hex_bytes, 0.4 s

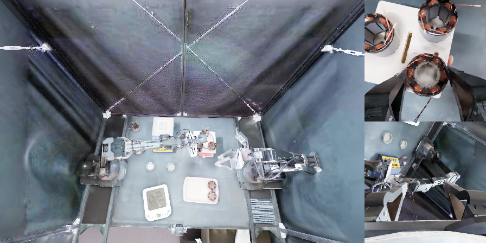R 180 758 172, -89 46 4, -41 -75 -53, 65. L 121 1016 321, 61 78 14, 23 -1 -97, 57. Camera 1151, 1 90 44, 100 -1 0

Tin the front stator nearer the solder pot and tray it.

80080080080080080000091680269B7FA80E81B533
